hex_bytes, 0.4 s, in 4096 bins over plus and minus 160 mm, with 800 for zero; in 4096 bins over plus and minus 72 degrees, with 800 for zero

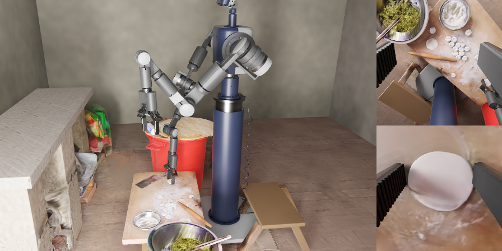R -113 1076 1897, -8 100 -4, -42 0 91, 64. L -170 549 1411, 6 100 -2, -73 5 68, 74. Camera 1084, 0 34 94, 100 0 0

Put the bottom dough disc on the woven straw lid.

7F682280D7FD80080133D80080080080080080003D
